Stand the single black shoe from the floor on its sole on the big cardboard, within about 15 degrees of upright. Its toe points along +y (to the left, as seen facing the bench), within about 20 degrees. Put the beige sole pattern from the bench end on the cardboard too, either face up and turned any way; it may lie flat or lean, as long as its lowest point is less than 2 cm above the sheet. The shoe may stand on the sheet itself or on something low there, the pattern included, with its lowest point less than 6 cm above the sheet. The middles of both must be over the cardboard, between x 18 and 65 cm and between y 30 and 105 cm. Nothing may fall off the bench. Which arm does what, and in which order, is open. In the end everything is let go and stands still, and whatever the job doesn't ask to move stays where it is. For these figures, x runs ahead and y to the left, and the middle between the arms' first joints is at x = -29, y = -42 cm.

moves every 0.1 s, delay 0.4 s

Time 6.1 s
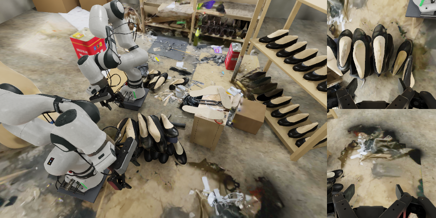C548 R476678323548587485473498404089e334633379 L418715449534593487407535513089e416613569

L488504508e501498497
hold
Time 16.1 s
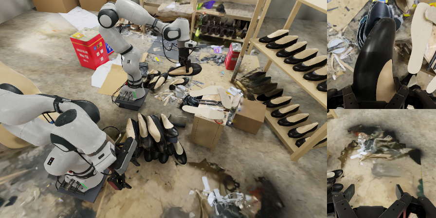C548 R476678323548587485473498404089e334633379 L545705545515595472545468417077e421608548

L499502508e501500499
L503500497
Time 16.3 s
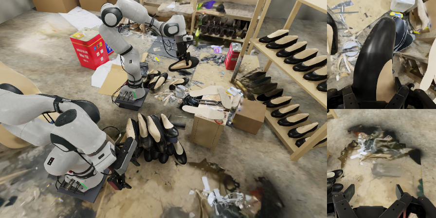C548 R476678323548587485473498404089e334633379 L544708565521593471559464427077e422607547

L503499497
L502499499
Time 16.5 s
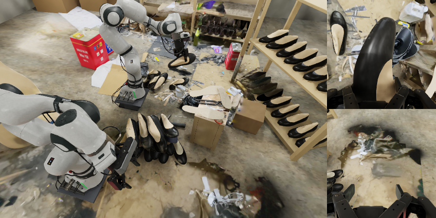C548 R476678323548587485473498404089e334633379 L542709574524593471564462433077e422607547

L502499499
hold
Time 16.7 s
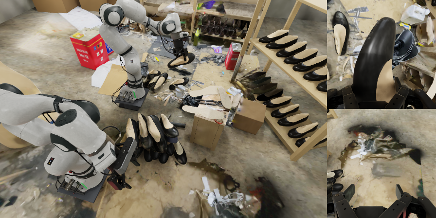C548 R476678323548587485473498404089e334633379 L542709573524593471563463432077e423607547

L503499500e503499500
L510498503500499499490e509497500
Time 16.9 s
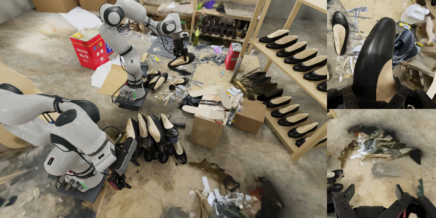C548 R476678323548587485473498404089e334633379 L542709573524593471564462433077e423607547

L519497509500498498490e519495501
L530496513500497498490e529493503
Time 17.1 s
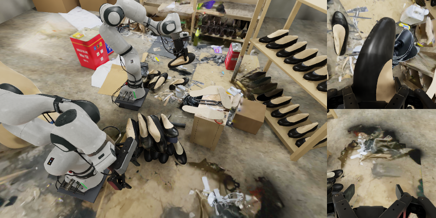C548 R476678323548587485473498404089e334633379 L542709573525592471564462433077e423607547

L538497516500496497490e537493504
L547497518500496496490e544494505
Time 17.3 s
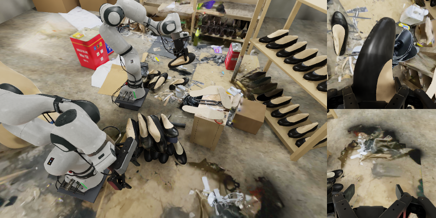C548 R476678323548587485473498404089e334633379 L544708574525592471564462433077e424607547

L554500520500495495490e551496506
L560504522500495495490e557500509
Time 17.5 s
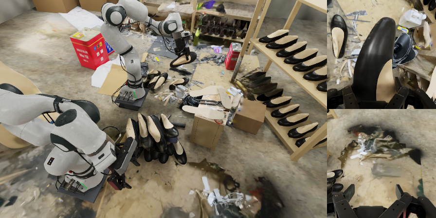C548 R476678323548587485473498404089e334633379 L549708576528592472565461435077e429606548

L566509522500494495490e561505511
L568515522499494494490e564510514
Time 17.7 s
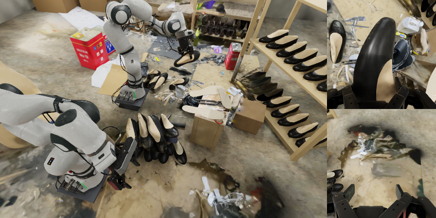C548 R476678323548587485473498404089e334633379 L559707580531591473566459437077e438604549

L571520522498493494490e564517516
L571528521497493493490e564523519
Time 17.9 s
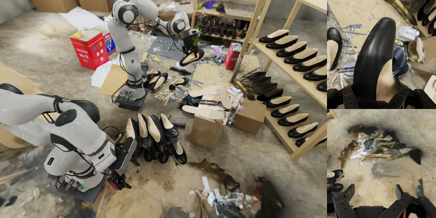C548 R476678323548587485473498404089e334633379 L571708584536590475567456440077e450604550

L570535520497493493490e564530520
L567543519496491493490e561537521
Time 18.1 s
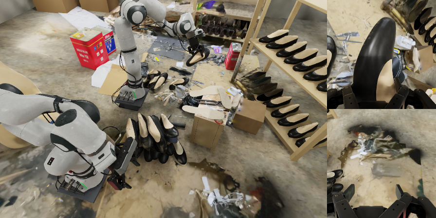C548 R476678323548587485473498404089e334633379 L585711589540588476568454443077e463606553

L561548519495490494490e556542522
L556552518495490494490e550548523
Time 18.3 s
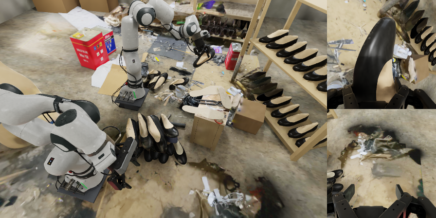C548 R476678323548587485473498404089e334633379 L600717593545586477569450448077e476611557

L548557518494490494490e544551523
L540560518494489494490e538554521
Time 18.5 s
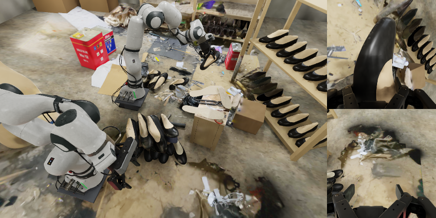C548 R476678323548587485473498404089e334633379 L614727597551583477570445454077e489618561

L532560516494488495490e532554519
L525559515494487496490e525553517
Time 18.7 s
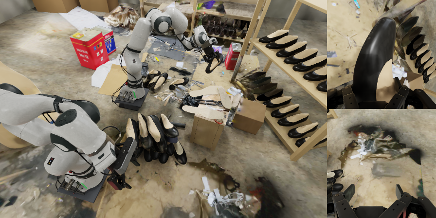C548 R476678323548587485473498404089e334633379 L625738600555580478571441462077e500628566

L517557514494488497490e519551515
L511554515495489497490e514548513
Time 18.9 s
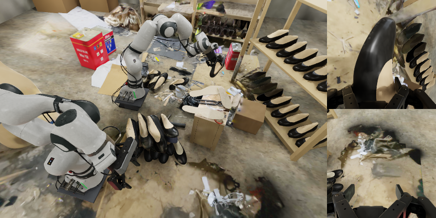C548 R476678323548587485473498404089e334633379 L633752604560577479572437471077e508639570

L506548513495489498490e510543511
L503541510496490498490e507537508
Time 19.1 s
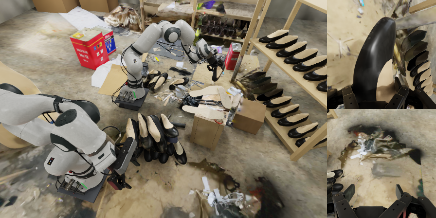C548 R476678323548587485473498404089e334633379 L638765607563575481573434482077e514651573

L500532508497492499490e504529505
L500523507498495499490e502521504
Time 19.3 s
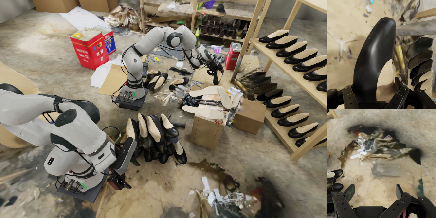C548 R476678323548587485473498404089e334633379 L640777610566574484573432491077e517661576

L500512504499497499490e501512502
L501503502e500504501
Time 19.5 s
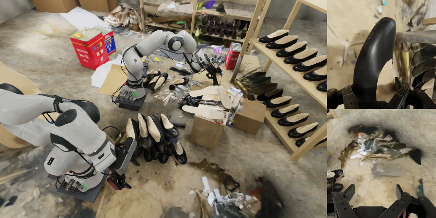C548 R476678323548587485473498404089e334633379 L640787612567573486573432499077e519669578

L501498500
L501498500
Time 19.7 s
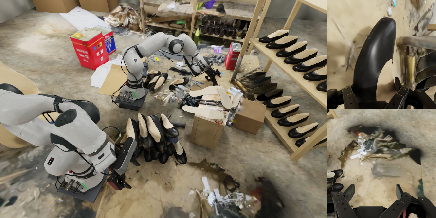C548 R476678323548587485473498404089e334633379 L640793613568572488573432504077e519674579

hold
hold
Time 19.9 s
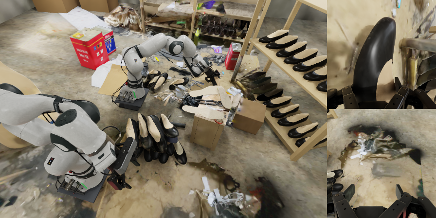C548 R476678323548587485473498404089e334633379 L640794613569572488572431505077e519675579

hold
L500504500
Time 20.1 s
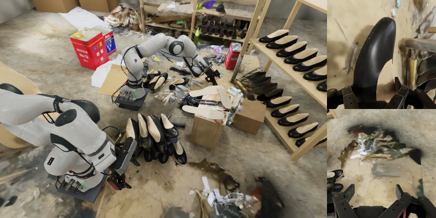C548 R476678323548587485473498404089e334633379 L640793613569571488572431505077e519675579

L501507500
L502509501
L504508501
L503506500
L503507500
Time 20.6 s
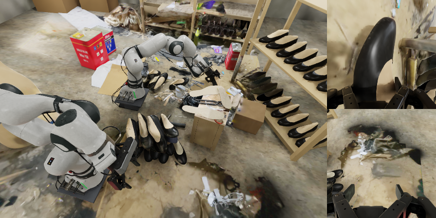C548 R476678323548587485473498404089e334633379 L640795613569572488572431505077e520676579

L502506500
L502503501500501501514
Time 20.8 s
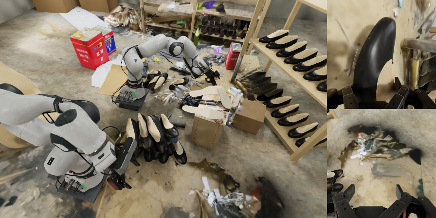C548 R476678323548587485473498404089e334633379 L640796614569571489572431505077e520678579

L501501500500501501513
L501500500500500500513
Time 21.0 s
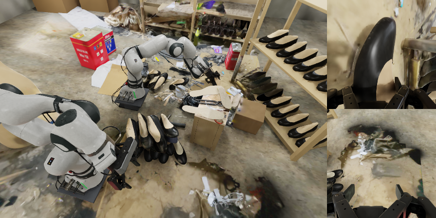C548 R476678323548587485473498404089e334633379 L641798613569572489572431505077e520680579

L499502499500500500507
L498503499
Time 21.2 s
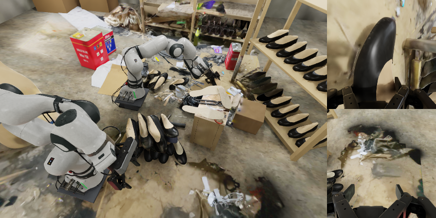C548 R476678323548587485473498404089e334633379 L641799614569572488573431504077e520681579

L499502499
L499502499
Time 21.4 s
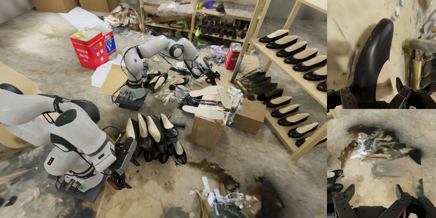C548 R476678323548587485473498404089e334633379 L642798614569572488573431504090e520681578

L499502499
L499502499
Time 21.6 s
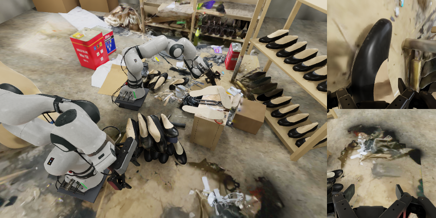C548 R476678323548587485473498404089e334633379 L641798614569572488573431504089e520681578

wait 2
L491501502
L483501505
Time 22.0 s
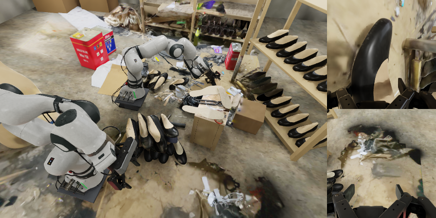C548 R476678323548587485473498404089e334633379 L641798614568572488573431504089e520681578

L474495508
L472488508
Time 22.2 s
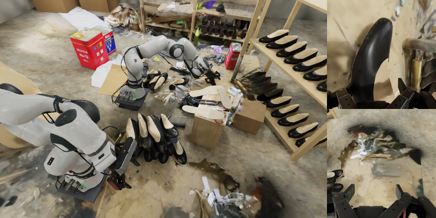C548 R476678323548587485473498404089e334633379 L641799614568572488573431504089e520681578

L470474505
L467464503
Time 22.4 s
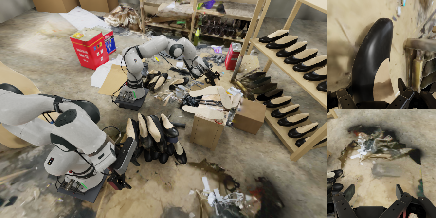C548 R476678323548587485473498404089e334633379 L638800614568572488573432504089e519679580

L470452498
L473449494
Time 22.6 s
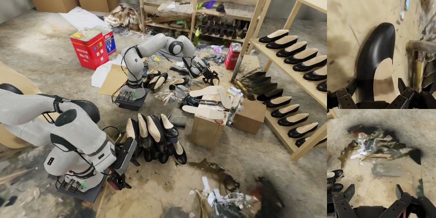C548 R476678323548587485473498404089e334633379 L633797617569572488573431504089e517673583

L485471493
L494494497
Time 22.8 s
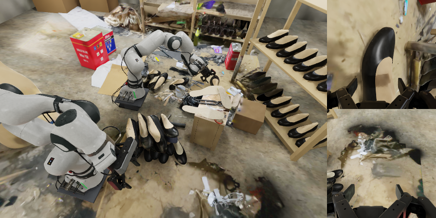C548 R476678323548587485473498404089e334633379 L627790618569572488573431504089e513664585

L500508500
L500504502
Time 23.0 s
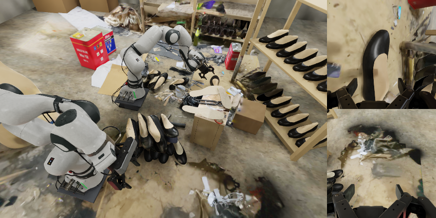C548 R476678323548587485473498404089e334633379 L622779617569572488572431504089e509653585

L500498501
hold
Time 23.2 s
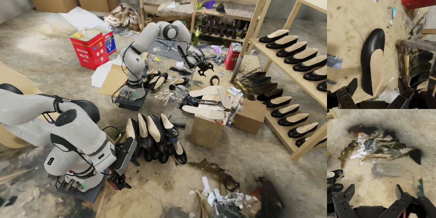C548 R476678323548587485473498404089e334633379 L620776616568572488573431504089e508650584

hold
hold
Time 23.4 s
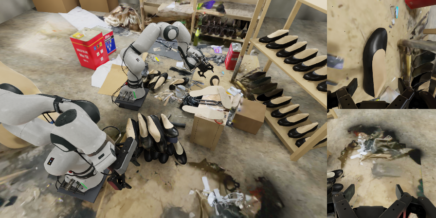C548 R476678323548587485473498404089e334633379 L620777616569572488573431504089e508650585

hold
hold
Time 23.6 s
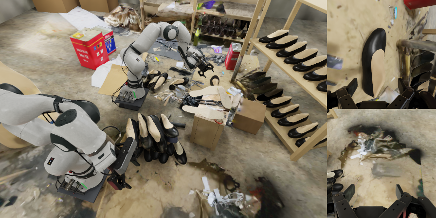C548 R476678323548587485473498404089e334633379 L620777616568572488573431504089e508650585

L501495496500502499500e499496498
L503483481500507498500e496486493
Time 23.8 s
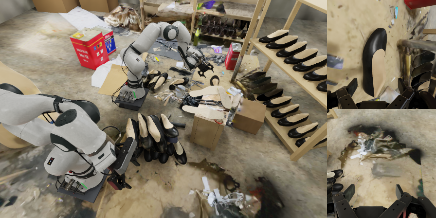C548 R476678323548587485473498404089e334633379 L620777616568572488573432504089e508650584

L502467459500515496500e491472485
L496453439501522494500e485459477
L487444425500527493500e478452471
L474440414499530493500e470449467
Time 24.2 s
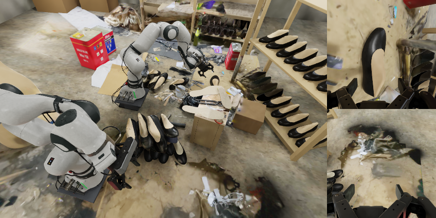C548 R476678323548587485473498404089e334633379 L621775613569571485571430501089e507648583

L459438407498532493500e463449464
L444439404496533492500e455452462
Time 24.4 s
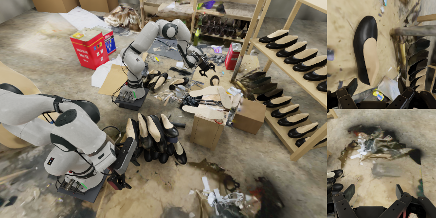C548 R476678323548587485473498404089e334633379 L622765601569568475567427488089e504640579

L431442406495532492500e449457463
L422448412494530493500e446464466
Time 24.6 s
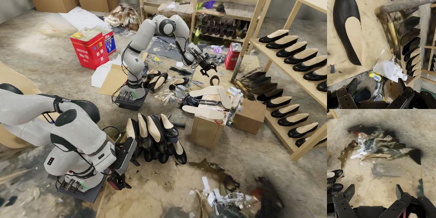C548 R476678323548587485473498404089e334633379 L618752582566563459558423474089e499630572

L418455421494527494500e445471470
L421461432493524494500e448479475
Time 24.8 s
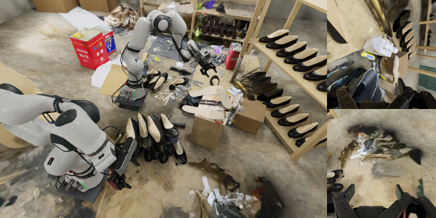C548 R476678323548587485473498404089e334633379 L607738561557558442545419463089e490620565

L431470448493519495500e456486481
L446479462494514497500e467492487
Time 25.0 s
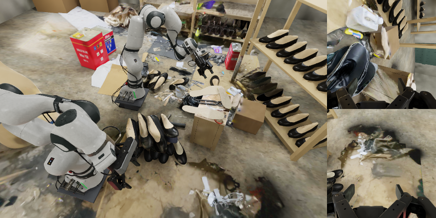C548 R476678323548587485473498404089e334633379 L591727542546552428531415458089e479612558

L468489479497508499500e480496493
L488497493499503500500e493499498
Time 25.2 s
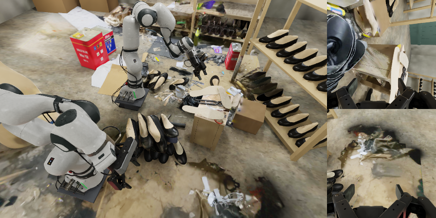C548 R476678323548587485473498404089e334633379 L574718527534546418519411458089e468607552

L498501500
hold
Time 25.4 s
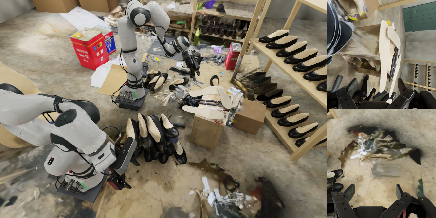C548 R476678323548587485473498404089e334633379 L562713518526541413512409460089e461605549

hold
hold
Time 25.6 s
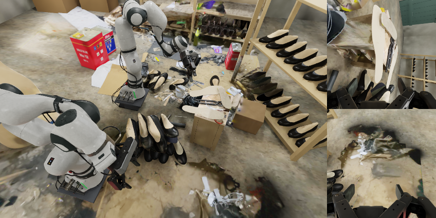C548 R476678323548587485473498404089e334633379 L560712516524541412510409461089e458605548

L502505494495500499466
L505510489489500497466
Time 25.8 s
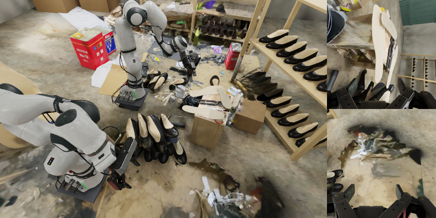C548 R476678323548587485473498404089e334633379 L560712517524541412511409461089e458605548

L509517485485500496460
L510517485485500496470
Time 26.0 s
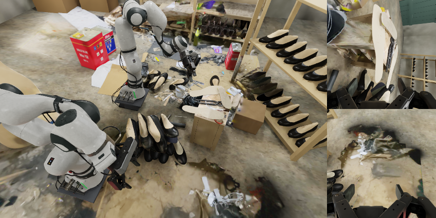C548 R476678323548587485473498404089e334633379 L560712517524541412510409461089e459605548

L510513485485500495472
L509513485485500495481
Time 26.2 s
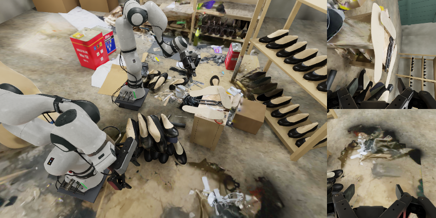C548 R476678323548587485473498404089e334633379 L560713514524533409509406468077e464606550

L509512484488500496484
L508509485491500498492
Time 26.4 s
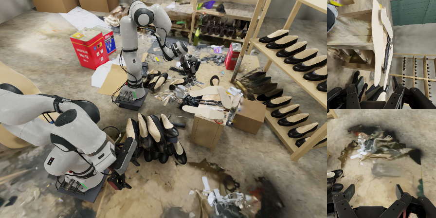C548 R476678323548587485473498404089e334633379 L562717511525522406506403479056e473609553

L506503487495499499493
L504501490497499499495
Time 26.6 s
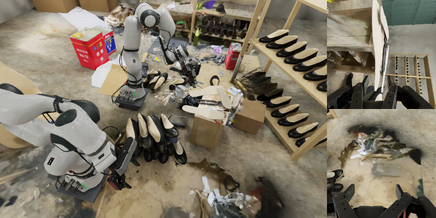C548 R476678323548587485473498404089e334633379 L563720508525511404503401490037e481613557

L503501491499500499495
L503501491499500500495
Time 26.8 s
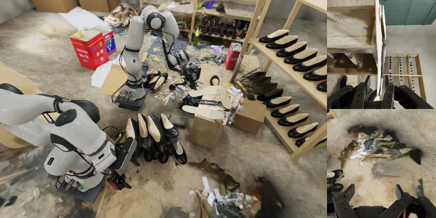C548 R476678323548587485473498404089e334633379 L565723504525504403501400497029e487616558

L504500492
L503501493
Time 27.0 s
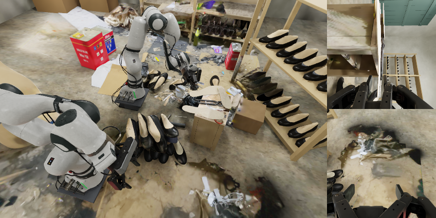C548 R476678323548587485473498404089e334633379 L566723502526501403501400499029e489618559

L503501493
L502501495
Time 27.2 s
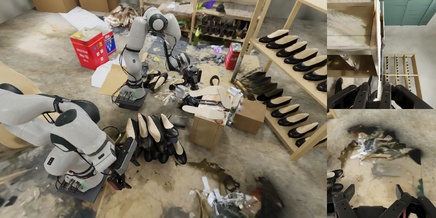C548 R476678323548587485473498404089e334633379 L566723501525500403500400500024e490618558

L502501496500500500476
L501501497500500500476
